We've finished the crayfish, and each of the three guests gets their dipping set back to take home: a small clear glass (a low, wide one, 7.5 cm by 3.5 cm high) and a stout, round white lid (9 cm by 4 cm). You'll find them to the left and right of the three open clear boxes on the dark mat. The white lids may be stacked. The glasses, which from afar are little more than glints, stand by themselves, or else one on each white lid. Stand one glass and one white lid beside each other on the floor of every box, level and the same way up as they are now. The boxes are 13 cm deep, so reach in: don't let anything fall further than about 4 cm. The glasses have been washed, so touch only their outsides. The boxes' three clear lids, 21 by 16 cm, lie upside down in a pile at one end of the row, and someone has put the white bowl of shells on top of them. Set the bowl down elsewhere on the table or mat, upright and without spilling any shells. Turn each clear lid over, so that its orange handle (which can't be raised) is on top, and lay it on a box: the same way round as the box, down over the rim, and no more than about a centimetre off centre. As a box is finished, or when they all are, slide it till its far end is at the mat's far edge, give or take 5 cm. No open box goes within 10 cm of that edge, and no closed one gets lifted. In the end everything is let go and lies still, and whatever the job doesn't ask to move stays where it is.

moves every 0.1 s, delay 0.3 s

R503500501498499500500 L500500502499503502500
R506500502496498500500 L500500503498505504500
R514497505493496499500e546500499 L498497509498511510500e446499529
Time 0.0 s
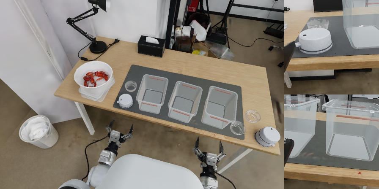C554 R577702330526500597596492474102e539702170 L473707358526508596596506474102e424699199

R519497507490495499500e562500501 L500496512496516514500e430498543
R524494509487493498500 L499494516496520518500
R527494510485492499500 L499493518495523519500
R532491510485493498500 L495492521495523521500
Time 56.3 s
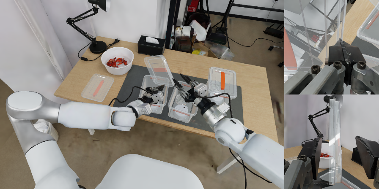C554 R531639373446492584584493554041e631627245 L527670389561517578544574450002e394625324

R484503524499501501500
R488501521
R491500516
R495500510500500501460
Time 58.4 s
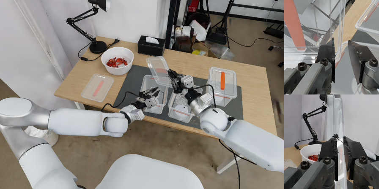C554 R524642385448493585585485550010e626625260 L517672382562516577542576450019e384627315

R520547473516505463491 L436516521506513523500e470518441
R519551473516504464491 L435515525507514524500e481519456
R519557474515504466491 L434514527507514524500
R518561474514504467491 L434515526507514524500
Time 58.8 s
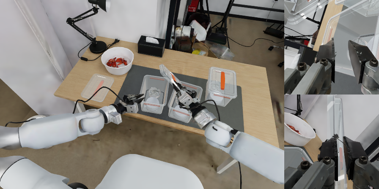C554 R531656377451497587566434535010e629624253 L497681378570530565511585449020e367629292

R516558477512504471491 L434514527507514525500
R514552480510504475491 L435515526507514525500
R510538487506503483491 L436514526507515524500
R506526492503501490491 L436515524506515524500
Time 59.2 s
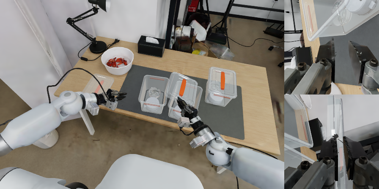C554 R540678367456499590525404511010e630627250 L472689385571550550467586461020e362634281

R503511496502500495491 L436515525506515525500
R502506499 L438516523508513526500
R502502500 L463508515504508514500e511453513
R501501500 L464509511502510513500e529411522
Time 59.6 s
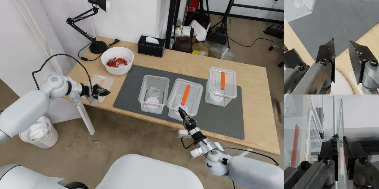C554 R544690363458500591503400501010e629629253 L447696393560570540430569483020e364631285

L440513516504515523500e540403528
L409517521507517532500e538423524
L400517522507517533500e530455519
L427515518505513525500
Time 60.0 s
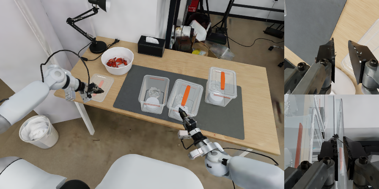C554 R544691363458500591502400501010e629629253 L434702400549580535414550505020e370616293

L448516515505511520500
L466511510504508513500
L479507505502505508500e517486512
L489503503500502504500e515486510
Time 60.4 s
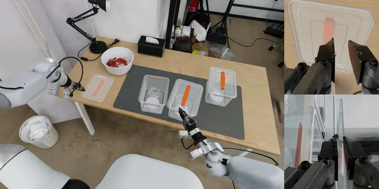C554 R544691363458500591502400501010e629630253 L404707407524591535405514528020e380600300

L493502500
L496503499
L498501500
hold
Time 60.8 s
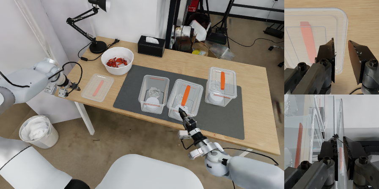C554 R544691363458500591502400501010e629630253 L397709410517592536406504534020e384596303

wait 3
R501501500 L500502505
R501502500 L501503510
R501504500 L505506524
R501505500 L507508536e530506535
R500507500 L507513543501499501500e537512542
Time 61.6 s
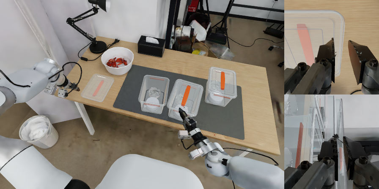C554 R544691363459500591502400501010e629630253 L396710410516592536406504534020e386597306

R499508499 L504516546
R499509499 L503521537
R500509500 L501522529
R499508500 L500523515
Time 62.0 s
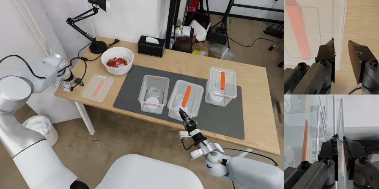C554 R545694363459500591502400501010e629631254 L400714424516592536406504533020e396601318

R499506500 L500521507
R499503500500500500523 L501515503e510506508
R499501501500500500523 L501509502e511502507
R498500499500500500518 L499504501
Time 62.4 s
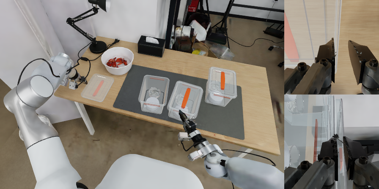C554 R545697363459500591502400501010e629632255 L400723434516592536406503533020e404611327

R498500498500500500505 L498503500
R495500491
R492500484 L502501501
R491503479497499496500 L502501502500500499480
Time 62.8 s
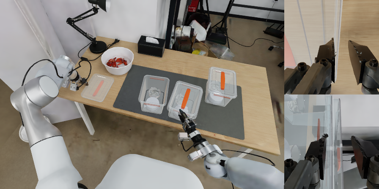C554 R545697363459500591502400501031e629633256 L400727434515592536406503533020e406612329

R490504478494498491500 L502501502500500499480
R493501484491498483500 L501500501500500500490e506498502
R495501489488497477500 L502499501e506496502
R496499492486496473500 L501492500
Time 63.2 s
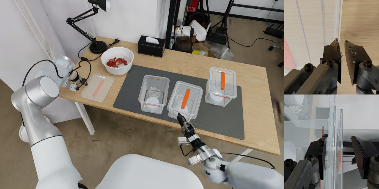C554 R543699357459505591497400503031e629630253 L400727434516592536406503533007e407613330

R497499494486496471500 L501486500
R497498496487496470500e479448513 L501474501
R498500497486496470500e471448521 L501467501
R498498501486496471540 L501463502
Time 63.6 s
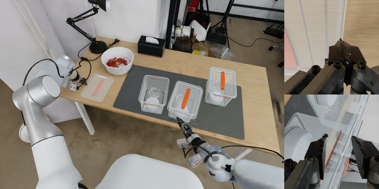C554 R543701352463537585462410522031e627613251 L401726434516592536406503533002e408612330

R499498504486495470540 L501464501
R501498508487495470537 L501474501
R503498510487496470519 L501482501
R502498510488496473508 L501492500
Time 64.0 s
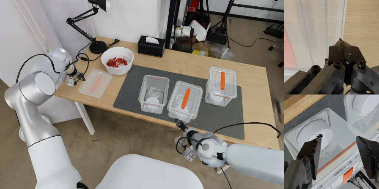C554 R545703350483568571427442537052e613592261 L400714434516592536406503533002e407605327

R501498510490496476500 L501496501
R501499508493498484500e470496520
R500498506496499491500e489505514
R499500502498500496500
